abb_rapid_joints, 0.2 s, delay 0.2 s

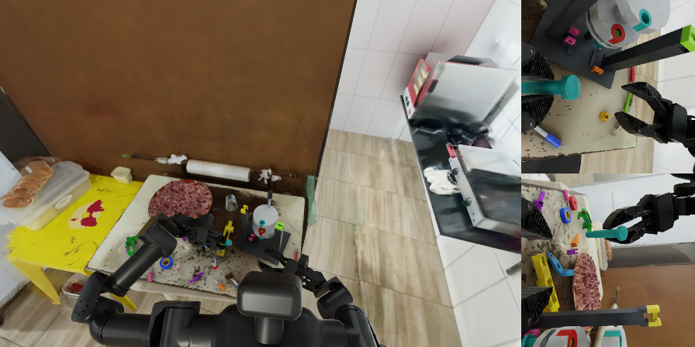R joints 16 -31 18 -129 -24 14 31, 348 17 161, 44 89 -9, 89 -45 -10, 51. L joints -20 69 -11 -129 26 38 -72, 373 191 220, 4 -66 -75, -100 2 -7, 15. Camera -121 26 1207, 68 1 -73, 4 -100 2
T_ROB_R: MoveAbsJ [15.9,-31.2,17.7,-128.8,-23.6,14.1,30.9], vmax, fine, tool0;
T_ROB_R: g_MoveTo 51.2;
T_ROB_L: MoveAbsJ [-19.5,69.0,-10.8,-128.9,25.9,38.5,-72.4], vmax, fine, tool0;
T_ROB_L: g_MoveTo 15.4;

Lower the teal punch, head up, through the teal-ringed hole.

T_ROB_R: MoveAbsJ [-8.4,-32.0,25.0,-136.6,-25.7,42.5,34.0], vmax, fine, tool0;
T_ROB_R: g_MoveTo 51.7;
T_ROB_L: g_MoveTo 0.0;
